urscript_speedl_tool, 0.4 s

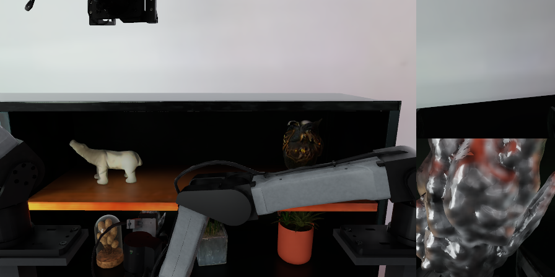R -144 421 708, 1 -2 100, 100 -5 -2, 53. L -169 -114 722, 13 22 97, 99 -2 -13, 98. Camera 494, 0 22 98, 100 0 0

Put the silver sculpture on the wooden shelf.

speedl(in_tool([0.004, -0.036, -0.101, 0.20, -0.02, 0.03]), a=5) # right
rq_move(222) # right
speedl(in_tool([0.000, 0.000, 0.000, 0.00, 0.00, 0.00]), a=5) # left
rq_move(1) # left
